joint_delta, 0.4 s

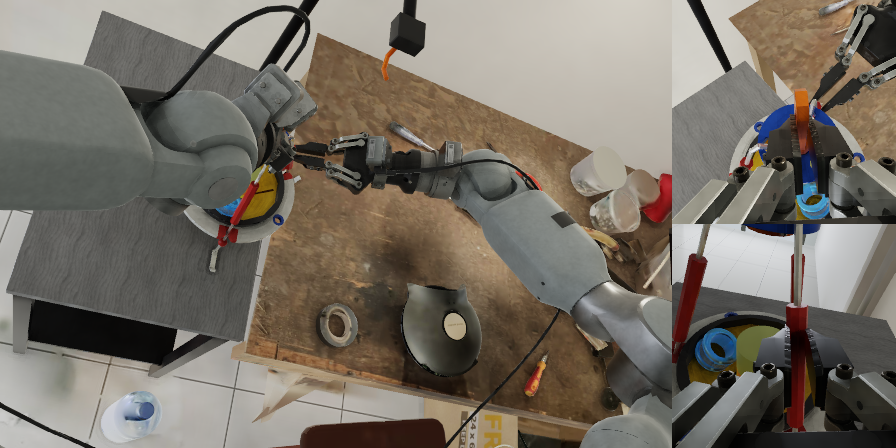R joints 16 49 -79 64 70 29 -57, 538 -17 167, -1 95 -32, 98 6 17, 12. L joints -49 -40 88 -122 -117 20 -32, 510 35 253, 57 -41 -71, -59 -81 0, 6. Camera 82 235 926, 40 -37 -84, 11 -89 44

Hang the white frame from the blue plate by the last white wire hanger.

R485508507483520509485511 L500500500500500500500494
